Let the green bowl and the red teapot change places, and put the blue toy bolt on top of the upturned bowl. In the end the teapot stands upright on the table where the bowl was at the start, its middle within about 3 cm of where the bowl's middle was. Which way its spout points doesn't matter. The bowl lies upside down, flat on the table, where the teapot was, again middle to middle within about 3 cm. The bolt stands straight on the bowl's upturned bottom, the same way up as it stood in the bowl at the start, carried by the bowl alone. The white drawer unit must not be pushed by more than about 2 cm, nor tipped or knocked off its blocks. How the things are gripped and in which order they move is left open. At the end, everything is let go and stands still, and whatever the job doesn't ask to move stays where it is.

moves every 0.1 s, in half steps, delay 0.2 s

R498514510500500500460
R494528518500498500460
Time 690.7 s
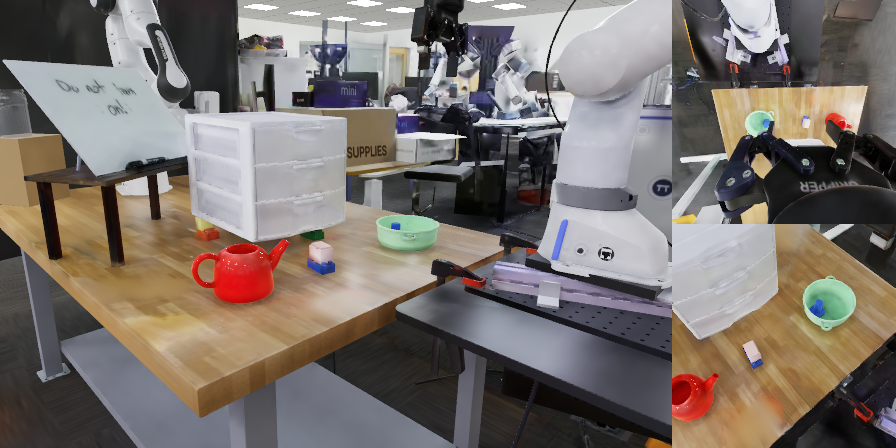C516 R550496485494599489428488431087e650426421

R489560540503488500460
R485580555503478500467
R481600569504464499476
R478606574506454501484
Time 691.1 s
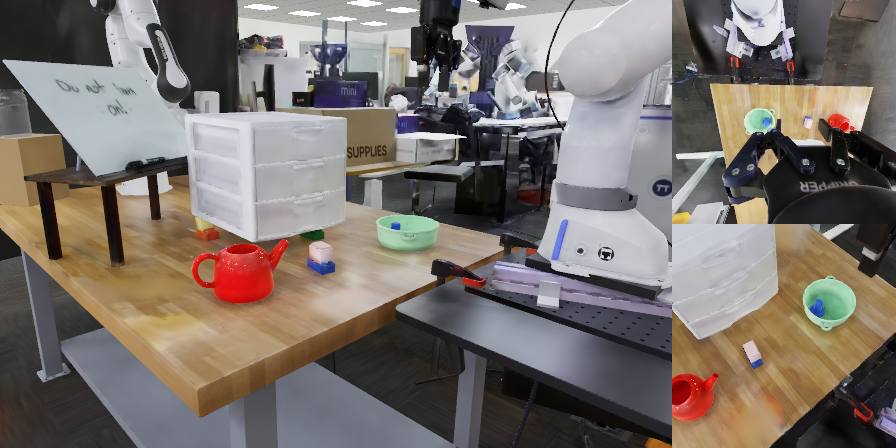C516 R549502488495599489431489429066e647424422

R476606573508452501494
R479606573508452501500
R478604572507452499500
R479604573506452501500
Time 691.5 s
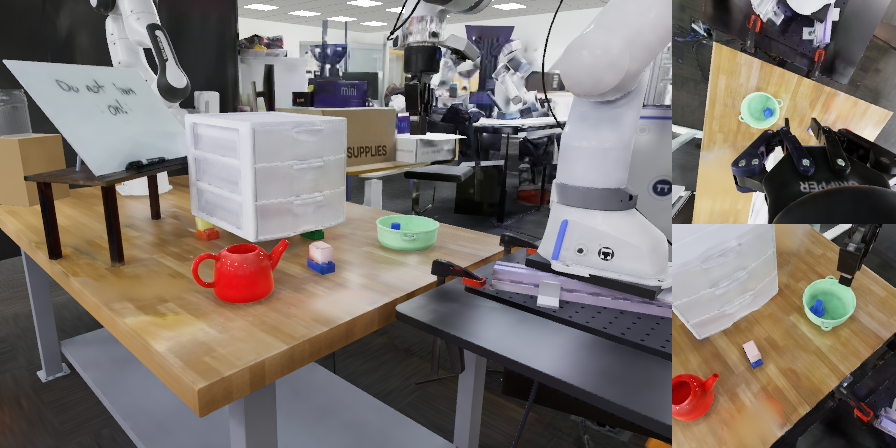C516 R545524503498600492456492410042e633414437

R478604574506454501500
R479602573508456501500
R479598560506470501500
R483592549503482500500
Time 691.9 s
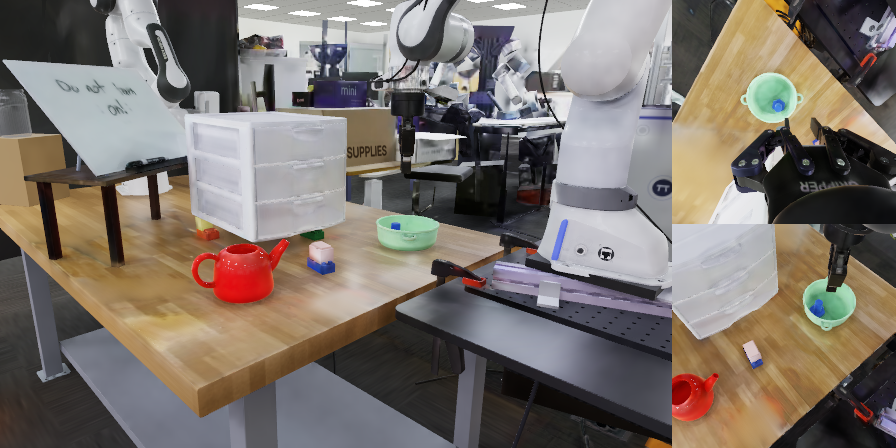C516 R541549519500600498495498400042e610410458

R490564526500492500500
R494542512
R497514500
hold
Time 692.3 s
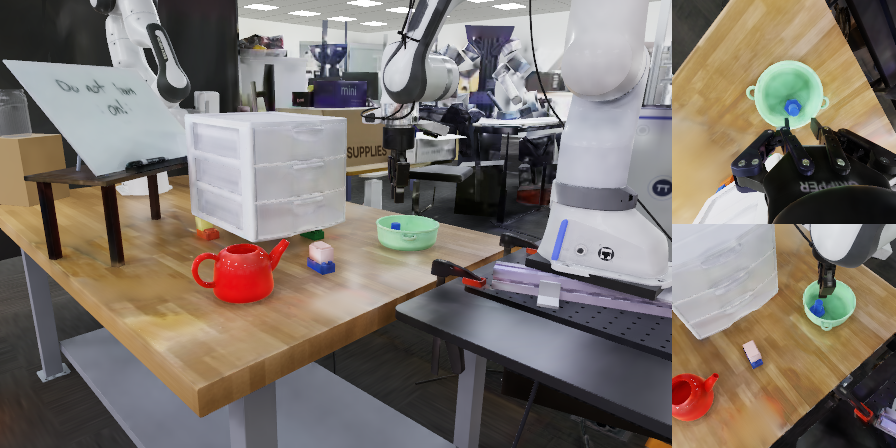C516 R539566527501600500507500400042e593414471

hold
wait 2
R500514500
R501528502
R501556504
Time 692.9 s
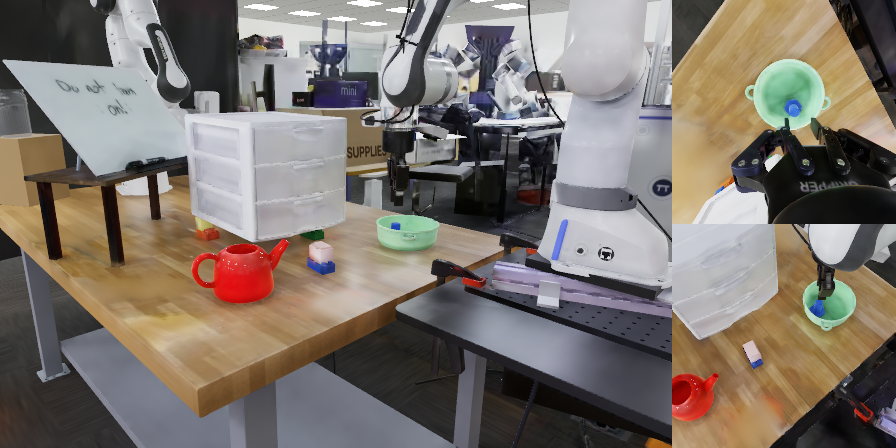C516 R539567527500600500507500400042e590415473

R499570506
R498566504
R498552504
R497532503
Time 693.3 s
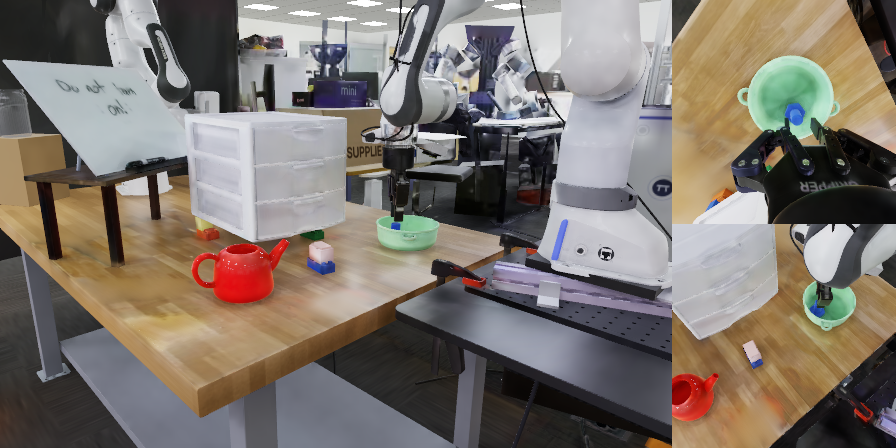C516 R539578528501600500507500400042e583420478

R498526501
R498514501
R498504501
hold
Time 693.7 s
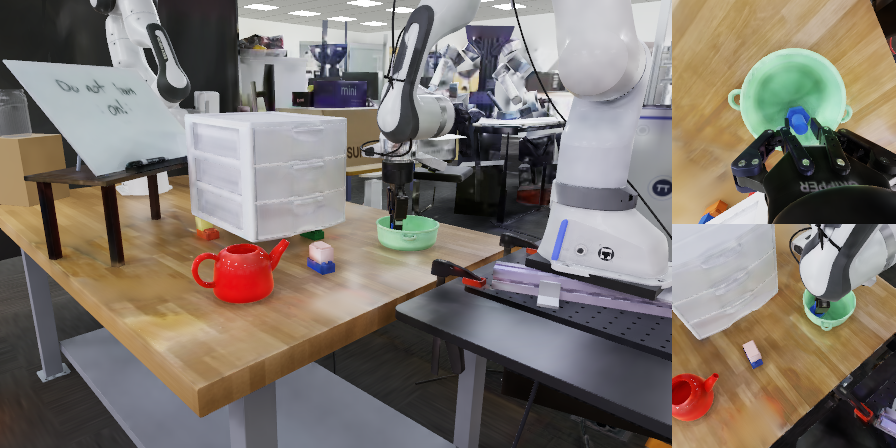C516 R539585528501600500507500400042e578424483

hold
hold
hold
R502500499500500500460
R502500499500500500460
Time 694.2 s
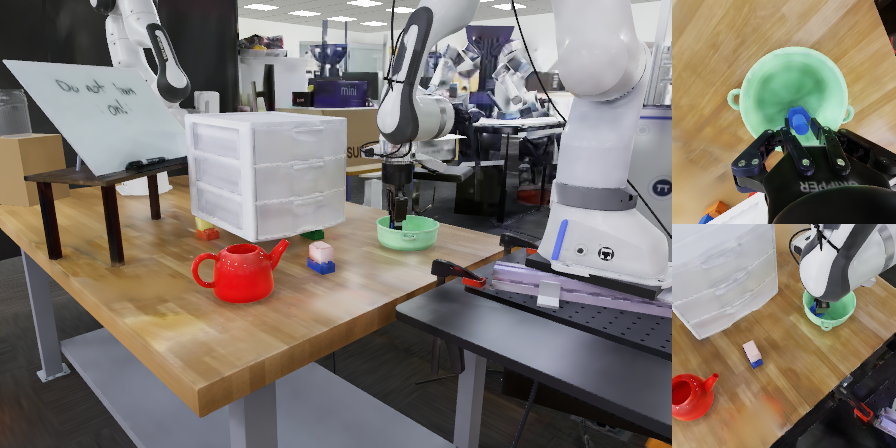C516 R539585528500600500507500400042e578424483

R502500499500500500461
R500500500501500502470
R501500502500500500477
R500500500500500500477
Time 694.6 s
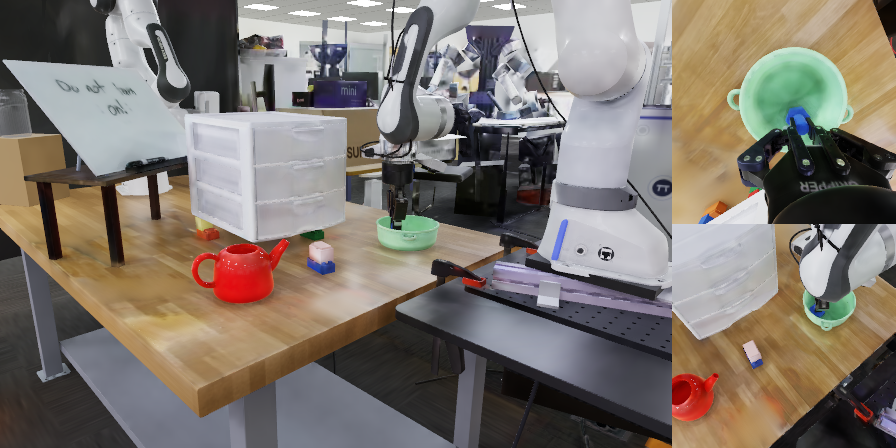C516 R539585528500600500507500400023e578424483

R500500500500500500477
hold
hold
R500488500
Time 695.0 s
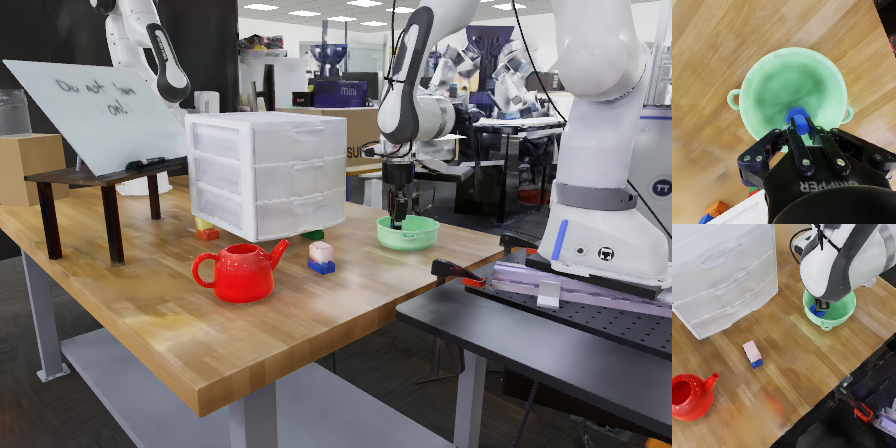C516 R539585528500600500507500400023e578424483

R500474500
R502442496
R502418493
R502424468
R503444443499504498490
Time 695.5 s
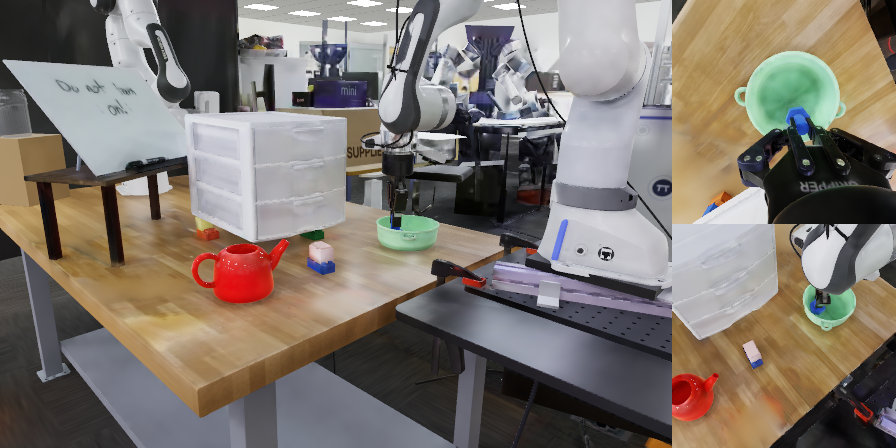C516 R538577528500600500507500400023e583420479

R496480403502512499490
R489494381502516499490
R475504364500520500490
R466508368500524500490
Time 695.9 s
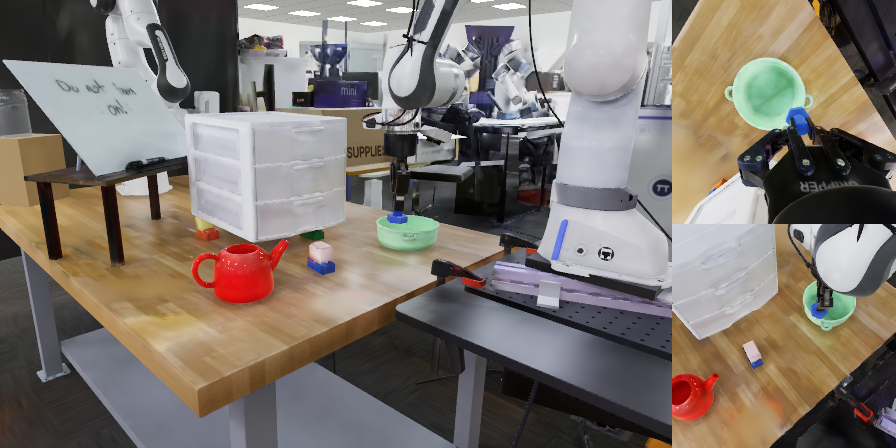C516 R538567513500600500502500400023e593413468

R454508373500524500490
R448510372501524502490
R444510376501524502490
R442512377500524500490
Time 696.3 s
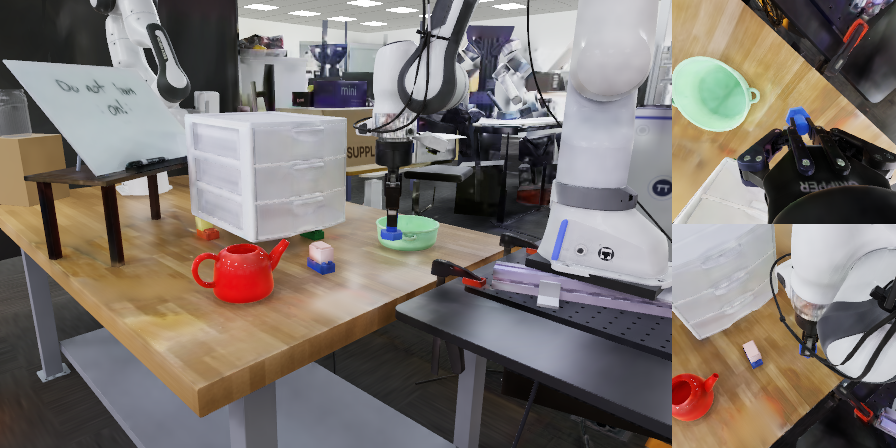C516 R532569489501600500487500401023e594412461

R432512380500524500490
R427510381500522500490
R422514391500520497490
R418514399500520497490
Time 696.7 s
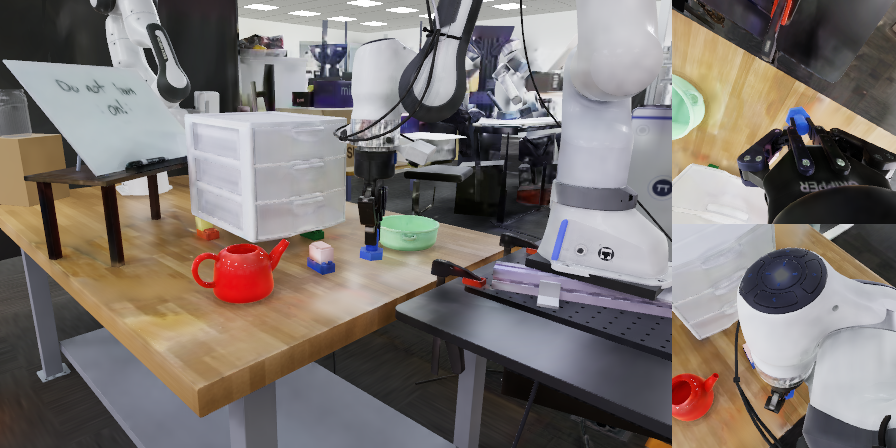C516 R517571459499600500468500405023e586414456

R423526423502514499490
R434536440502508499490
R463548473
R480550491
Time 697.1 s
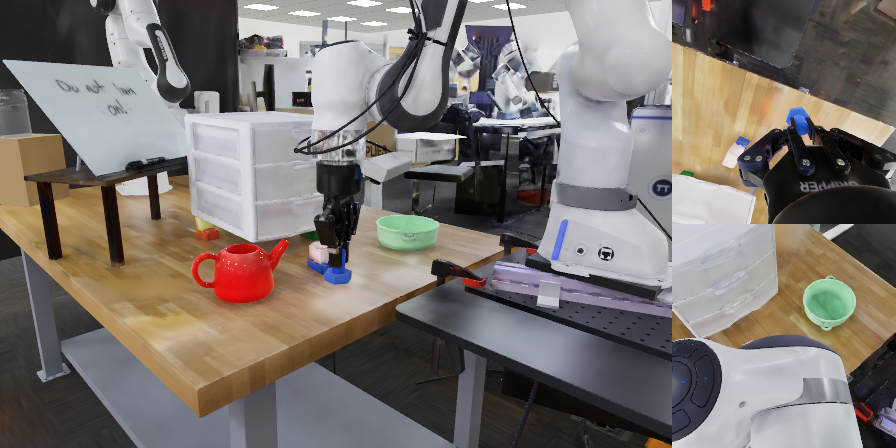C516 R502574439500600500457500410023e574420452

R497540503
R496526501
R496516501
R497516500
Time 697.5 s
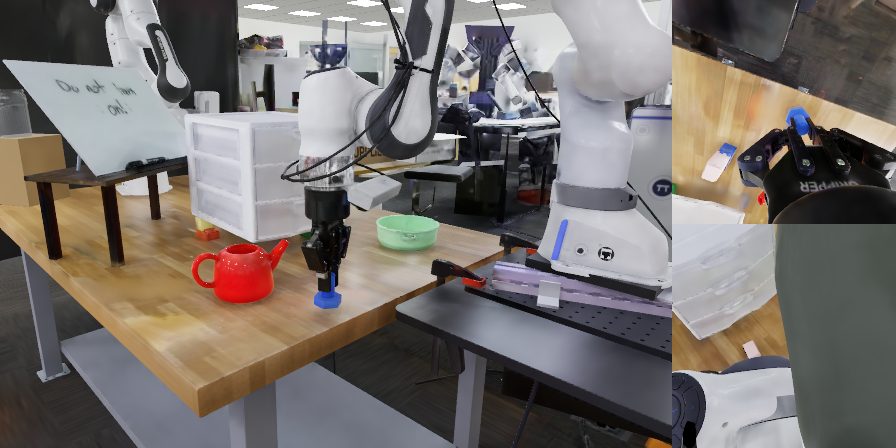C516 R499583437501600500456500410023e564426452

R500512500
R497504500
hold
hold
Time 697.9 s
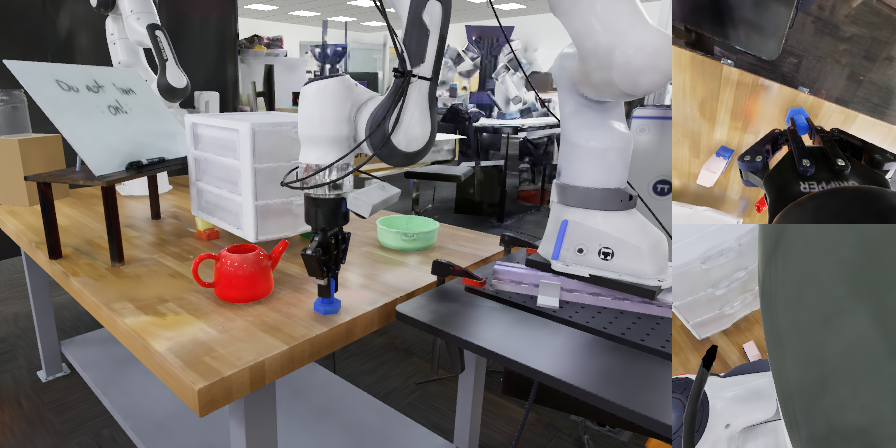C516 R499585437501600500456500410023e563427451

hold
hold
hold
R500500500500500500519
R500500500500500500519
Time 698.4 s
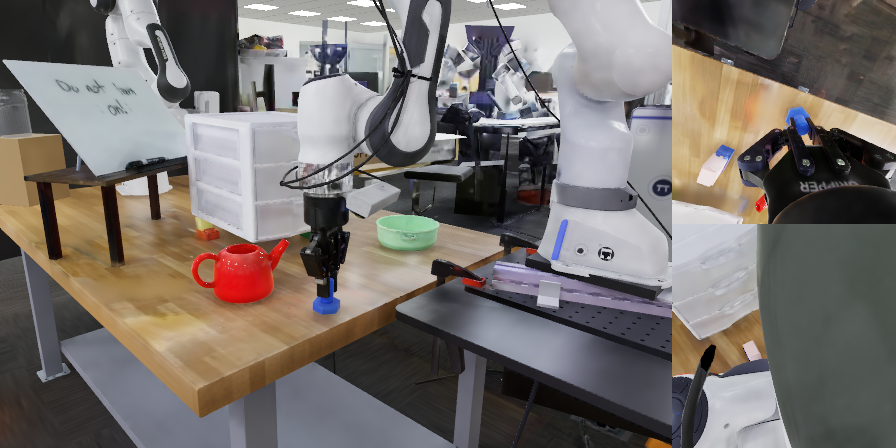C516 R498585437500600500456500410023e562427451

R500500500500500500519
R500500500500500500511
hold
hold
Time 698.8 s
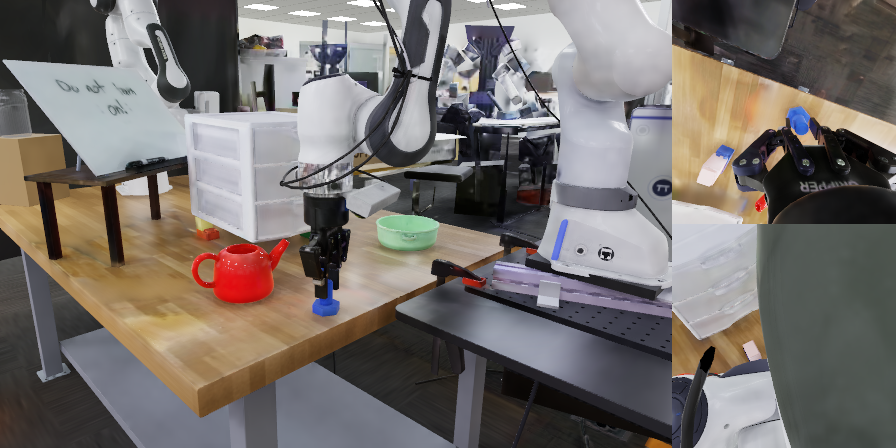C516 R498585437500600500456500410040e563427451

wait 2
R500486500500500500494
R500472500500500500494
R506450511
R512440521
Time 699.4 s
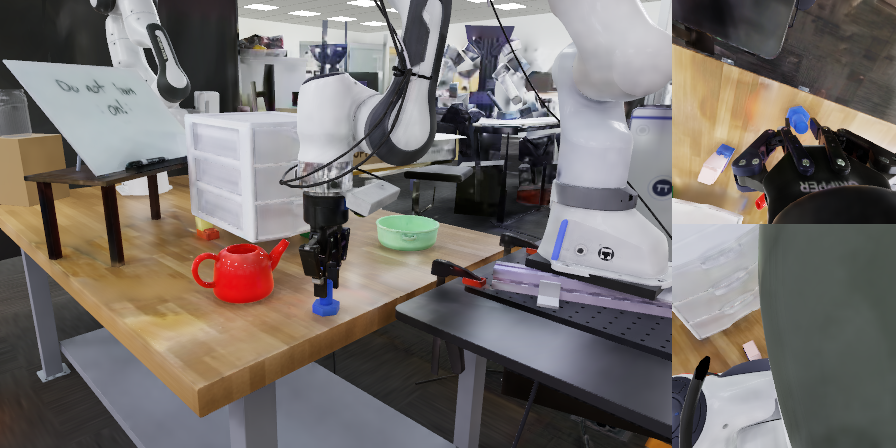C516 R498584437500600501456501410037e564426452

R525450557500506500500
R536466584499510498500
R548480610499516498500
R548480620502522499500
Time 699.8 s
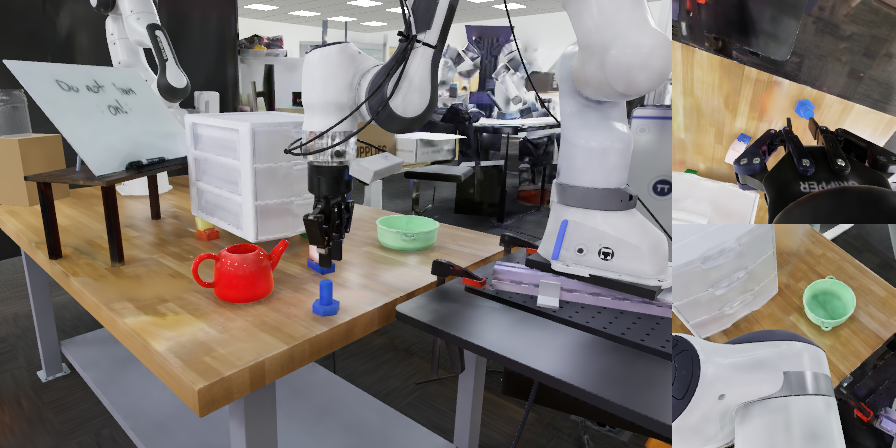C516 R501573445501600501453501412035e574420454

R549480622503524497500
R550480619502524499500
R548482623502524499500
R549482622502522499500
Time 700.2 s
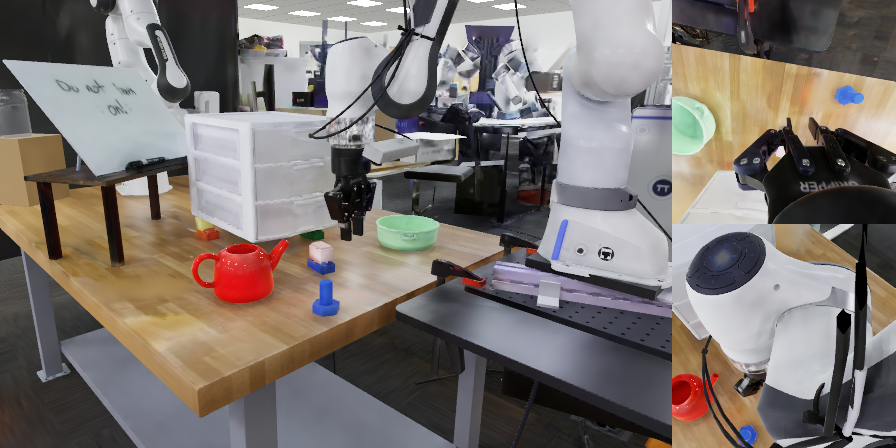C516 R511569470502600502439503421035e583416459

R550482619503522497500
R548480620503524497500
R547482619503520497500
R543484614502516499500
